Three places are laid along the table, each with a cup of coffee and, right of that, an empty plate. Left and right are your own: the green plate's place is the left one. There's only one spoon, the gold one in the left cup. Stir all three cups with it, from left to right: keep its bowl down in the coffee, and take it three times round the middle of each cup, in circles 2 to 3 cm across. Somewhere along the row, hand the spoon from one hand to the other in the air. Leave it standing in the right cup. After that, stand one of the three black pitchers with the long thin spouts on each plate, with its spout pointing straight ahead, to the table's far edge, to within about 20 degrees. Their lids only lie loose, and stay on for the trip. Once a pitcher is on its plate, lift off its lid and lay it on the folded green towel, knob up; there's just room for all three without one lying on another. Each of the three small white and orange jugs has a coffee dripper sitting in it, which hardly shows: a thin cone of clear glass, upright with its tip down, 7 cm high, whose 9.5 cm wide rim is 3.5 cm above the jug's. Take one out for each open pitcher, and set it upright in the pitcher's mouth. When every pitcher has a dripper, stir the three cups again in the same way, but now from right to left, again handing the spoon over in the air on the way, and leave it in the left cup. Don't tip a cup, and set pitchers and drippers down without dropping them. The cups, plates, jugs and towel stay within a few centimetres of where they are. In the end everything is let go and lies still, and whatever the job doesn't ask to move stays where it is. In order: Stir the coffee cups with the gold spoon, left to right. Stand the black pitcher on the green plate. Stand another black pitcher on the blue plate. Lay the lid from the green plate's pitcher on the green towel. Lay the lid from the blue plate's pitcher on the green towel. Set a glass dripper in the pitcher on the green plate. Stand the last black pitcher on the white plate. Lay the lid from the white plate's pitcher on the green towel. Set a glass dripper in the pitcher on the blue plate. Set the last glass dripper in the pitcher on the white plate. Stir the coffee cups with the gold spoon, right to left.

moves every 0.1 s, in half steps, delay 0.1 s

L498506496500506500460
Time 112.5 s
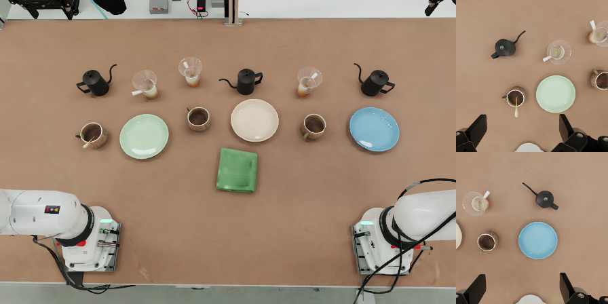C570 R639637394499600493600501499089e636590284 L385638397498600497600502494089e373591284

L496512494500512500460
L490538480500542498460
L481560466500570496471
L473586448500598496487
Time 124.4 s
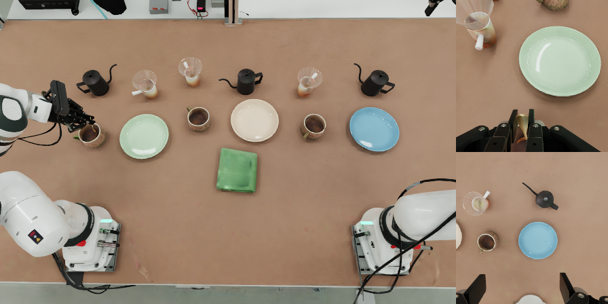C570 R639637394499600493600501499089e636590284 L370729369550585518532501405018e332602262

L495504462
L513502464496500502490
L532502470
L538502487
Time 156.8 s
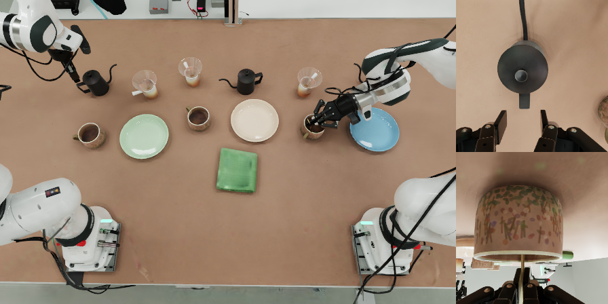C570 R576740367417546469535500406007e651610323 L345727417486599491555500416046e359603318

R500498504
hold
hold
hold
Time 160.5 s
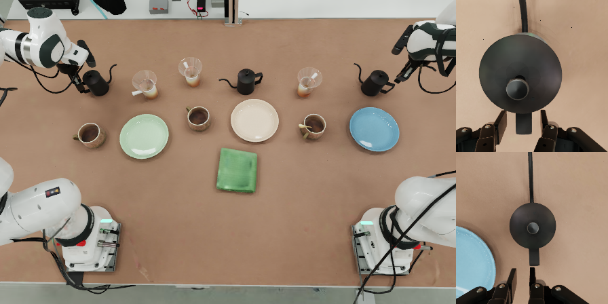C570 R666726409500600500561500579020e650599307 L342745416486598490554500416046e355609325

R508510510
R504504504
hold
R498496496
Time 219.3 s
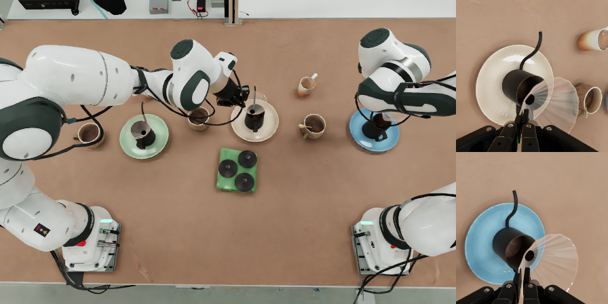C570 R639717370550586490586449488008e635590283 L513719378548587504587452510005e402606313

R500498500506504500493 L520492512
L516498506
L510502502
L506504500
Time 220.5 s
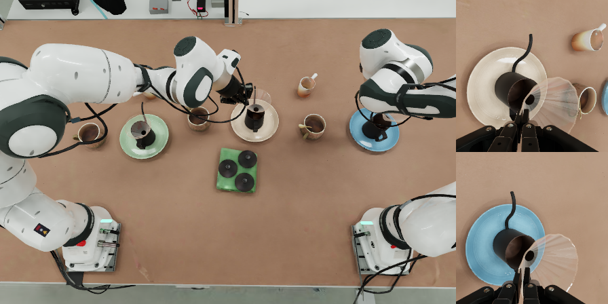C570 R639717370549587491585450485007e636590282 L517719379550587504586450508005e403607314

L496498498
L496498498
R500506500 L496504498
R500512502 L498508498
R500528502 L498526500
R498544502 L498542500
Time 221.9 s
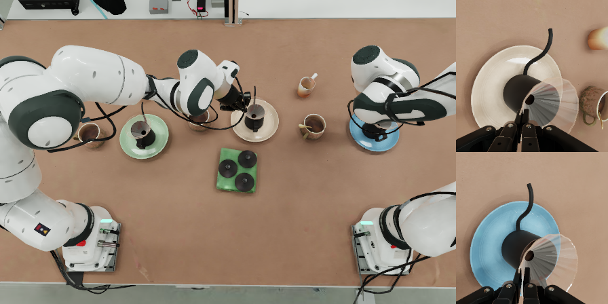C570 R637731369549587492586451485007e631592290 L516732379549587503587451507005e406612320

R508516508 L504512502
R506512508 L502510502
R506512508 L502510502
R506512508 L502510502
R506510508 L502510502
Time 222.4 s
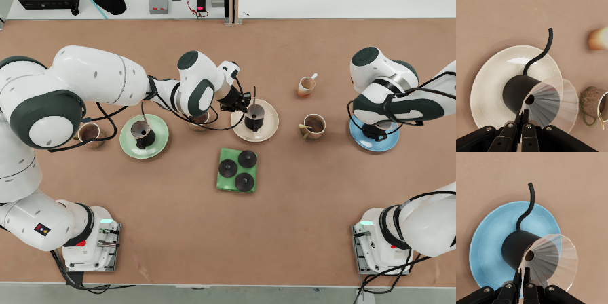C570 R638732369549587492586451485007e630592291 L516733380549587504587451507005e406613320

R504508508 L502510500
R502504508 L500506500
R500502506
hold
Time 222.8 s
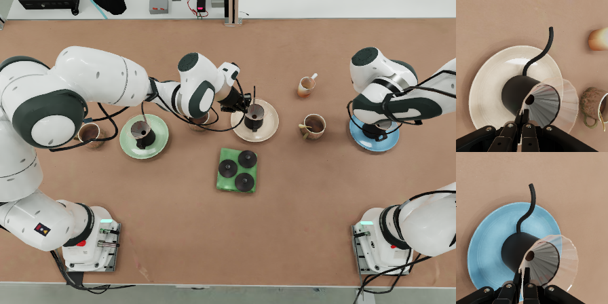C570 R639733370549587492585450485007e630592293 L516734380550587504586450507005e406614321

hold
hold
hold
R498500500498500500529 L500500500500500500529
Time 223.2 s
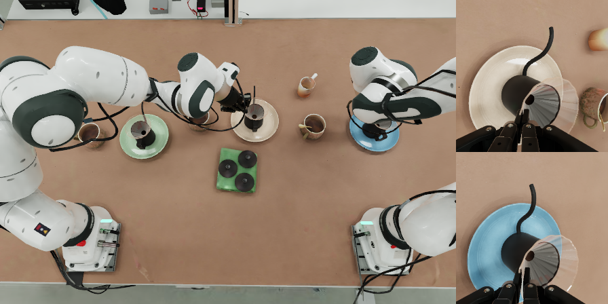C570 R639733371549587492585450485007e629593293 L516734380550587504586450508005e406614321

R498500500498500500529 L500500500500500500529
R498500498500500500529 L500500500500500500529
R498498498500500500515 L500500500500502500517
R498496496 L502500498500502500505
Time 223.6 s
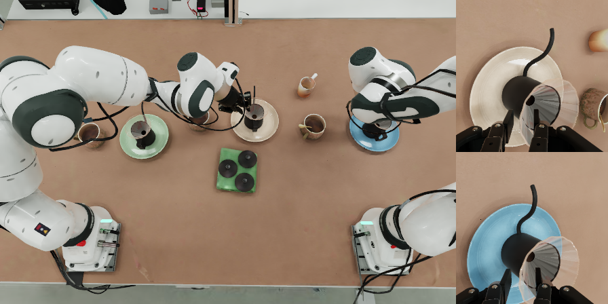C570 R639734371550586491585449485035e629593294 L516734380550587504586450508031e406614321

R498494498 L502500496
R500494498 L502500496
R500494498 L502500496
R500496496
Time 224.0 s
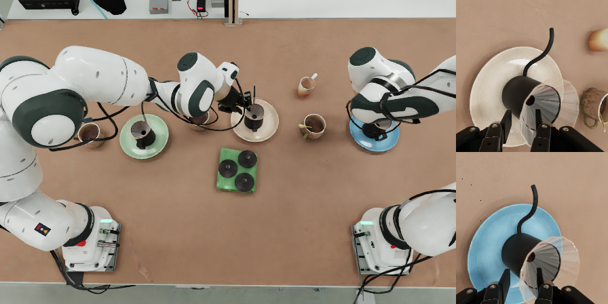C570 R639734371550586491585449486036e629593294 L516734380550587504586450507034e406614321

R500496496
R500496496
R500496496
R498494496 L498498500
R498492496 L498496500
R480464498498500502500 L478468498498498500500
R462436501498496502500 L460438499498496500500
R432414503488476504500 L414410503486476502500
R408402501478454508500 L370388504474458506500
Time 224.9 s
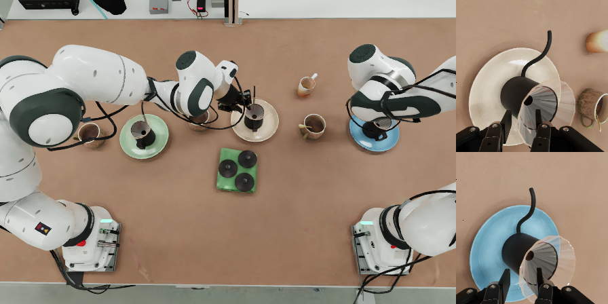C570 R637730372550586492585449486036e630592292 L515731381551586504585449510034e404612320

R394424496464424513500 L330398509458430511500
R392450492456404513500 L308416513448408515500
R398478488450394511500 L298438517444398515500
R402492485448390509500 L302454519444394515500
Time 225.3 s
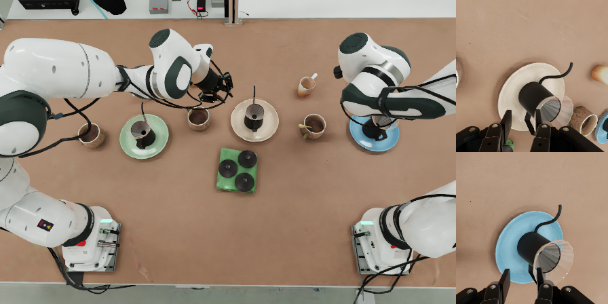C570 R622718373548587498585454525036e631591285 L495718386548588503577457546034e394602311

R404498487450388507500 L310462519446394515500
R402498489452388505500 L314464521448394515500
R400498491454390503500 L322464521452398515500
R398498494456392503500 L326462521456402517500
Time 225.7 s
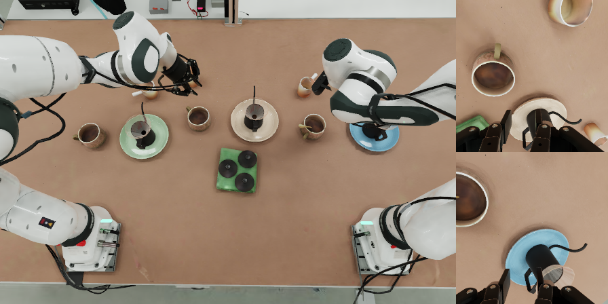C570 R609717371547588504555467577036e630591284 L468713392542591501543479588034e386597303

R396500494458392503500 L360468512466422517500
R394502496458392501500 L392474504474440514500
R400504495462398499500 L434482493484462510500
R404506497464406497500 L460490487490478508500
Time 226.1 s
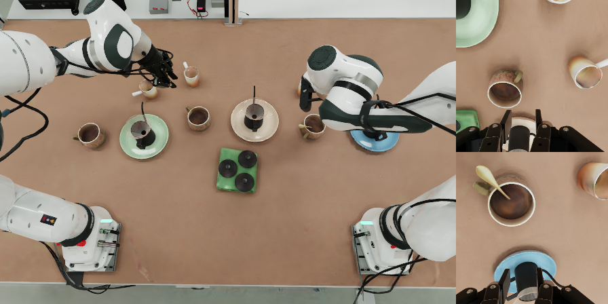C570 R595715370544589511505485599036e628591283 L450709397538593500508497600034e381595299

R426508499472430498500 L474494484494488508500
R444512501478450498500 L478494484496490508500
R462516503486472500500 L478492486498492508500
R472520504490484502500 L478492486498492508500
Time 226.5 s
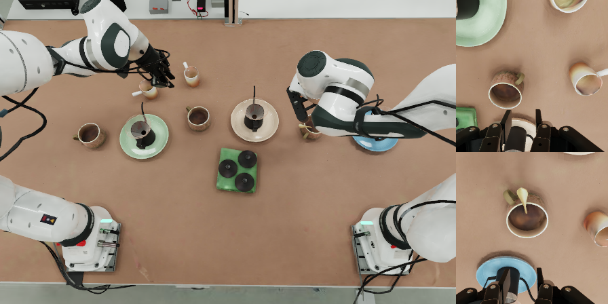C570 R587713369541590516471496596036e627591282 L448709396537593500503499600034e381594299

R478520504492490502500 L482492488498494506500
R480520504492492502500 L486492490498496504500
R480520502492494502500 L492494494
R480520502492494502500
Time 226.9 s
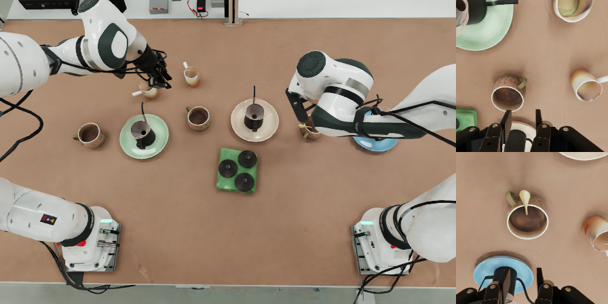C570 R586713369541590516468497595036e627591282 L446708395535594500501500600034e380594297

R482518504494496502500
R488514504 L506504500
R494508504 L504504502
L502504504
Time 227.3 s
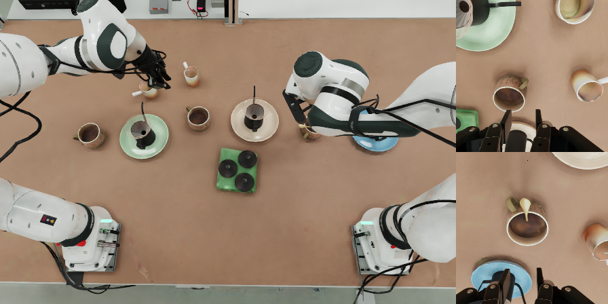C570 R584716370540591515466500594036e625591284 L445708394534594499500500600034e380593296

L502502506
R502496498 L502502506
R502496498 L502502504
R502496496 L502502504
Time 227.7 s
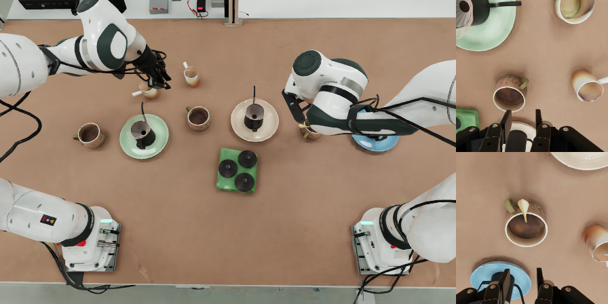C570 R584716370540591514466500594036e624591285 L445708394534594499500501600034e380593296

R502496496 L502502504
R502496496 L502502504
R502496496 L502502504
R502496496 L502502504
R502496496 L502502504
R498504496500500500508 L502502504
R494512494500500500508 L502502504
R480536488500502500508 L502502506
R468560482 L502500506
R458584481500506500500 L502500506
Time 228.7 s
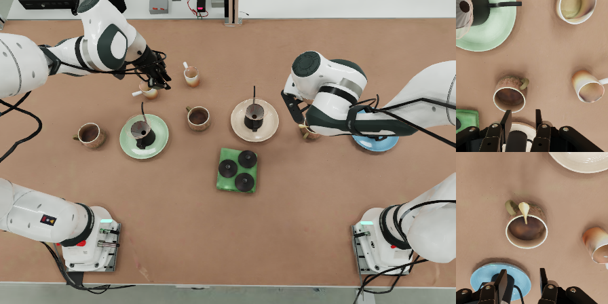C570 R582717369539591514465500594044e623592285 L445709394534594499500501600034e380593296

R452600479500508498500 L502498506
R450604481500506498500 L502498504
R448602485500506496500
R454586493502504496500
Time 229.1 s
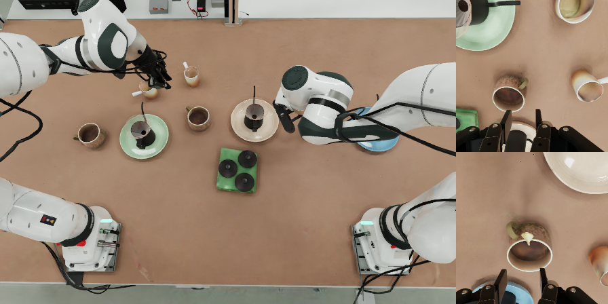C570 R576728365538591513466500594044e617594290 L446708395534594499500501600034e380594297

R458570499502504498500
R470550504
R480534506
R488522508504504498500
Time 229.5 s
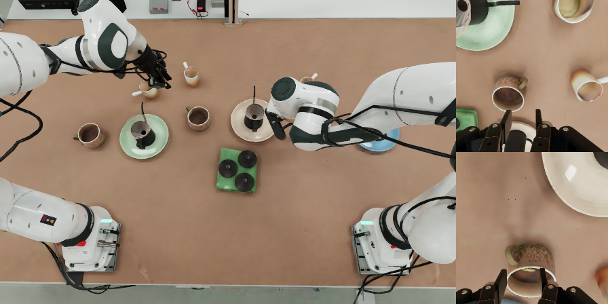C570 R571737364538591513466501594044e611597294 L446708395534594499500501600034e380594297

R490516506504504498500
R492514506
R492514504
R494516504
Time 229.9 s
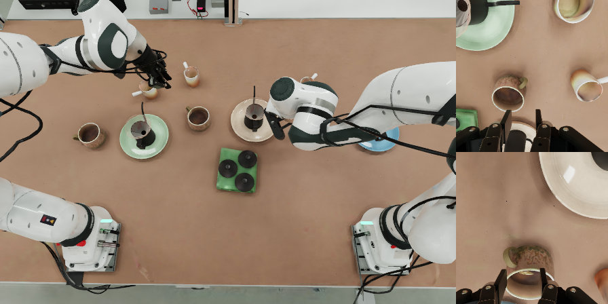C570 R571737364538591513467501594044e610597295 L446708395534594499500501600034e380594297

R494514506
R498512508
R500506510
R504502508
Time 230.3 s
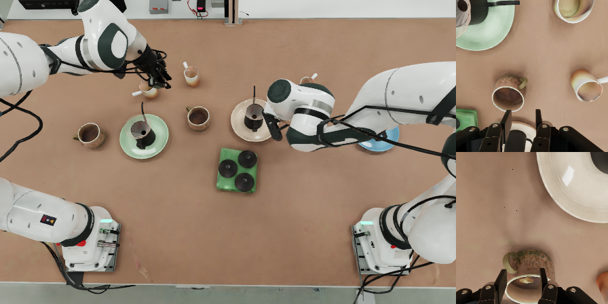C570 R570739364539591512469501595044e609598296 L446708395534594499500501600034e380594297

R504498506
R504496502
R504496500
R502496500
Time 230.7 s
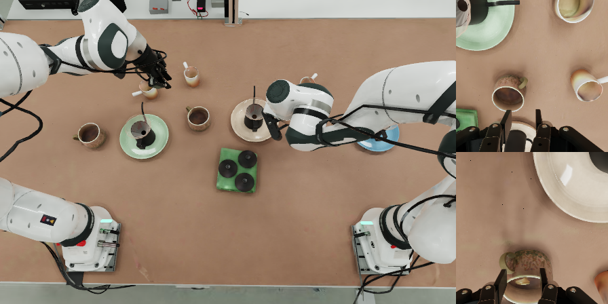C570 R570740365540591513468500595044e608598297 L446708395534594499500500600034e380594297

R502496498
R502496498
R502496498
R502496498
R502496498
R502496498
R502496498
R502496498500500500460
R502496498500500500460
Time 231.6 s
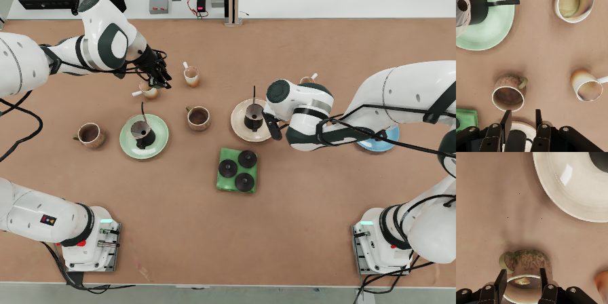C570 R570740365540591513468500595044e608598297 L446708395534594499500500600034e380594297

R502496498500500500460
R502496498500500500475
R502498498500500500483
R502498496500500500483
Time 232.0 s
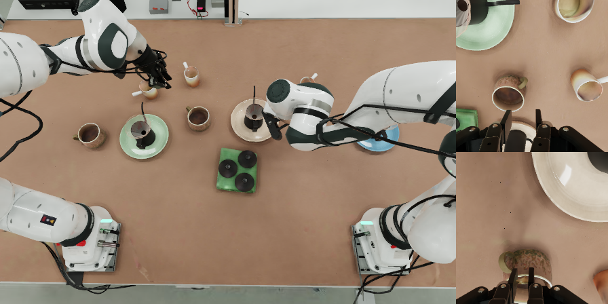C570 R570739365539591513468500595018e609598297 L446708395534594499500500600034e380594297

R504500496500500500483
R504500496
R504500496
hold
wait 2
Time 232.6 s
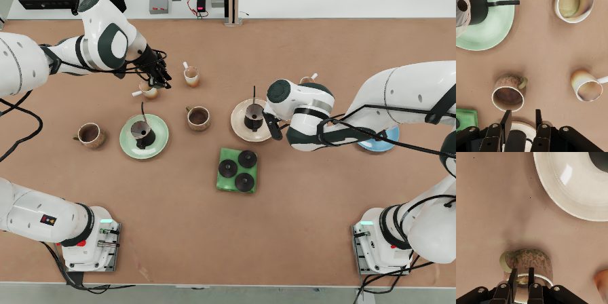C570 R570739365539591513468500595018e609598297 L446708395534594499500500600034e380594297

hold
R500498504500502502490
R498494506498506504490
R500478524494532520490
R499464540493556536490
R505452554495582556490
R511446564499594566490
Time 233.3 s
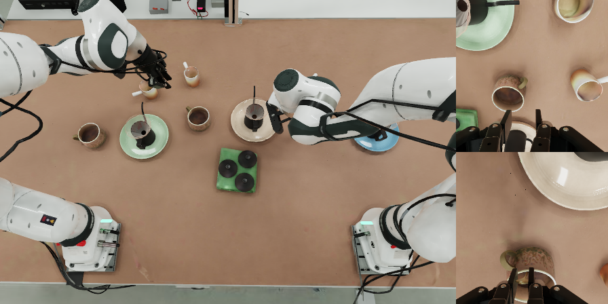C570 R571737367532594506485499599018e612597296 L446708395534594499500500600034e380594297

R519454554505592566490
R525464534511586562490
R508480516511564544490
R490490508508546530490
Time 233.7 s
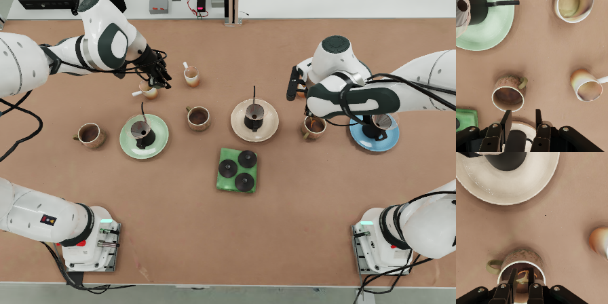C570 R575730376502600501531498595017e621594293 L446708395534594499500500600034e380594297

R474496492504530518490
R468498482502524512490
R482500476500522508490
R496498472498522506490
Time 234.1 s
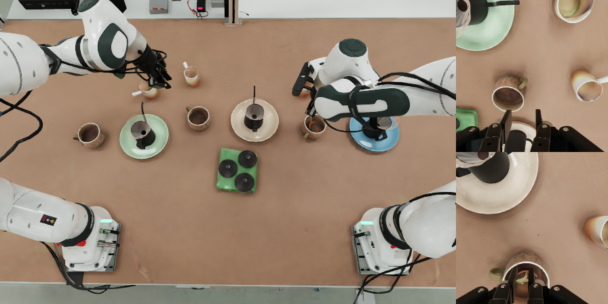C570 R575729375495600504545498589017e624592290 L446708395534594499500500600034e380594297

R514496486500520506490
R526494500500520506490
R526494522500520506490
R525494540500522506490
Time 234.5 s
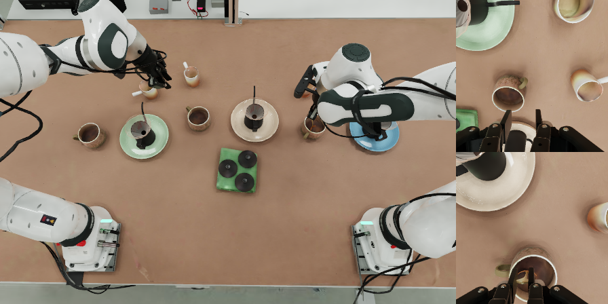C570 R577730372495600504553499585017e626592288 L446708395534594499500500600034e380594297

R505496550500522506490
R485496554500522504490
R463498549500522504490
R451504541500522504490
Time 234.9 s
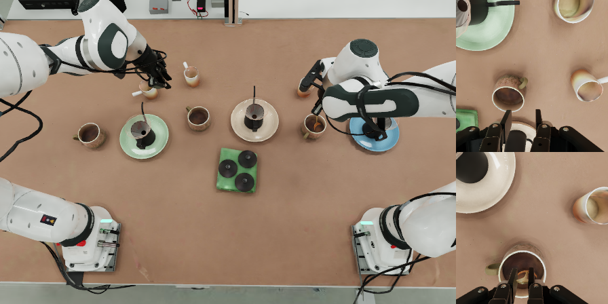C570 R581728376494600506560499580017e627592288 L446708395534594499500500600034e380594297

R448510521498522502490
R448514503496520502490
R464516491496520502490
R482514484498518500490
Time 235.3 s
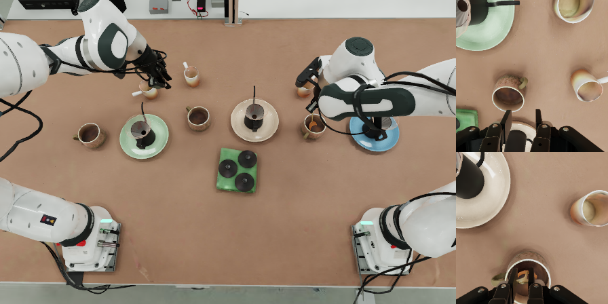C570 R577727377494600507568499573017e626592289 L446708395534594499500500600034e380594297

R506514488498520500490
R524510492500518500490
R532504510500518502490
R540498527502520502490
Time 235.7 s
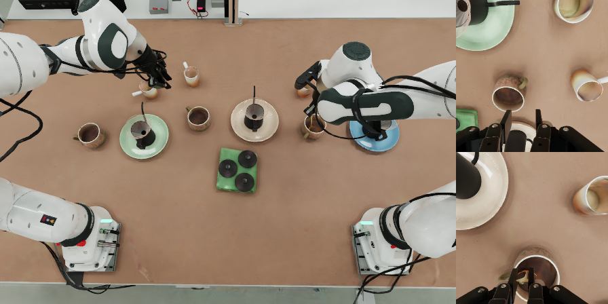C570 R577730374495600506574500567017e625592289 L446708395534594499500500600034e380594297

R531494544502520502490
R517494554502520502490
R491496552502520502490
R471496552502520500490
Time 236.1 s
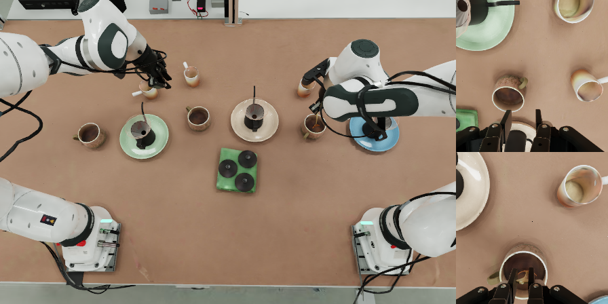C570 R583729377495600506580500560017e626592289 L446708395534594499500500600034e380594297

R459502539500520500490
R452508523498518498490
R460514503498518498490
R470516488498518498490
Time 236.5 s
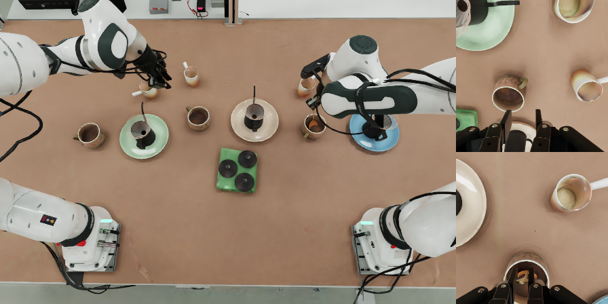C570 R579727380495599509586500552017e626592289 L446708395534594499500500600034e380594297

R492514486498518498490
R512512482498518498490
R528508494498518498490
R540502505500518500490
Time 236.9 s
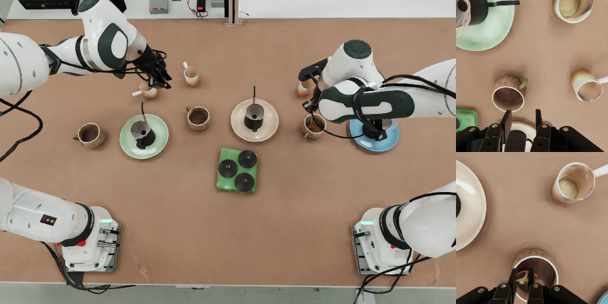C570 R579729376497600507590500544017e626592289 L446708395534594499500500600034e380594297

R540496525502520500490
R537494541502520502490
R515494548502520502490
R495494554502520502490
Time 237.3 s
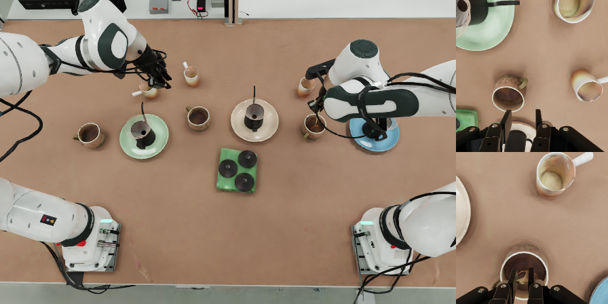C570 R584730378497600507593500536017e627592289 L446708395534594499500500600034e380594297

R473496546502520500490
R461500539500520500490
R458508519500518498490
R458514503498518498490
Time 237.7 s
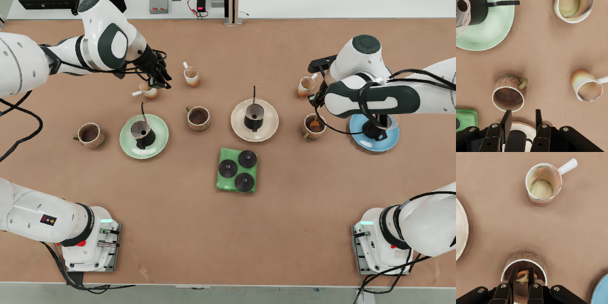C570 R583727381497600509596501527017e627592289 L446708395534594499500500600034e380594297

R476514490498516498490
R494514484498516498490
R510512498498514498490
R520508514498510498490
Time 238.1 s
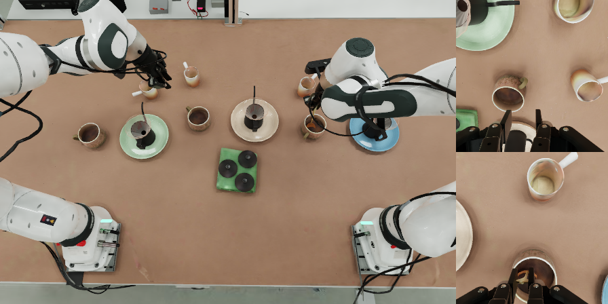C570 R581728379498600509598500519017e626592289 L446708395534594499500500600034e380594297

R514472522500506500490
R512442522
R500396520498506500490 L502500500
R490358518496510498490 L504498500
